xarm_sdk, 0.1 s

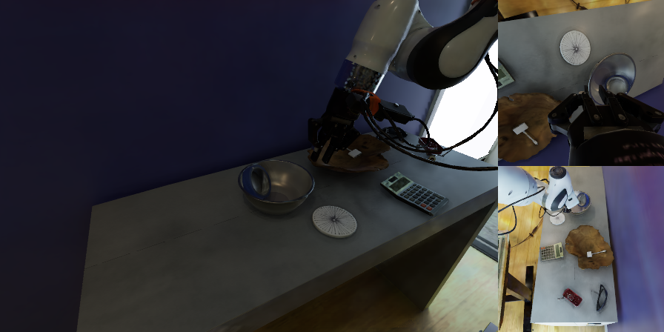R 502 344 132, 10 28 -95, 30 91 30, 31. Camera 138 763 436, 74 -43 -53, -51 -86 -2
arm.set_servo_cartesian([501.9, 343.9, 131.8, 162.5, 0.1, 161.6])
arm.set_gripper_position(302)

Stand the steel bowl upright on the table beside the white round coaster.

arm.set_servo_cartesian([508.0, 346.9, 127.0, 166.2, -0.1, 159.0])
arm.set_gripper_position(304)
